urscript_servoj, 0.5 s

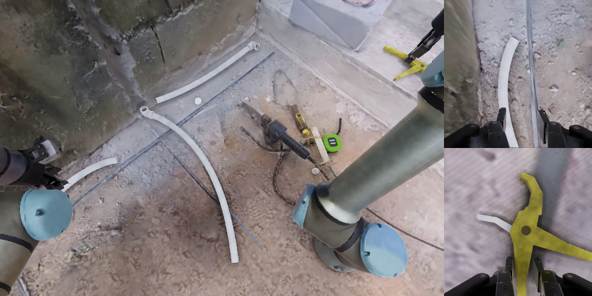R joints 34 -64 75 -102 -90 -84, 485 -836 204, 0 0 -100, -48 88 0, 27. L joints 74 -99 124 -123 -83 -123, 455 394 167, 16 7 -98, -93 -31 -17, 41. Camera 153 -3 752, 37 -13 -92, -33 -94 0
servoj([0.5872, -1.1166, 1.3098, -1.7790, -1.5711, -1.4732]) # right
rq_move(176) # right
servoj([1.2923, -1.7229, 2.1566, -2.1501, -1.4557, -2.1478]) # left
rq_move(135) # left

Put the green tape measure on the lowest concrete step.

servoj([0.5873, -1.1176, 1.3115, -1.7814, -1.5711, -1.4659]) # right
rq_move(134) # right
servoj([1.2913, -1.7222, 2.1550, -2.1495, -1.4542, -2.1492]) # left
